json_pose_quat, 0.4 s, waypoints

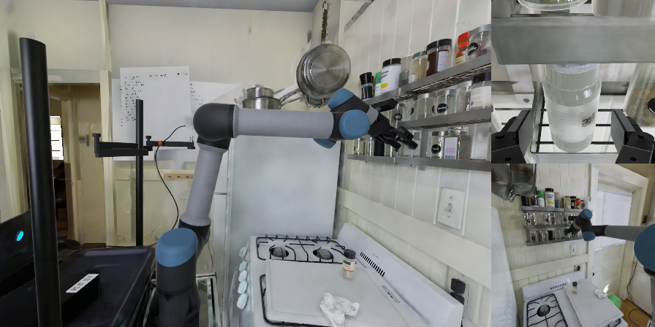R 751 -43 544, 85 -14 -51, -16 -99 1, 58. Camera 66 -604 512, 21 97 -8, 98 -21 5
{"arm": {"position": [0.751, -0.043, 0.544], "rotation": [0.044, 0.865, -0.070, 0.495], "gripper": 0.058}}

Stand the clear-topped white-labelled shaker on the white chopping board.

{"arm": {"position": [0.772, -0.047, 0.540], "rotation": [0.043, 0.865, -0.069, 0.495]}}
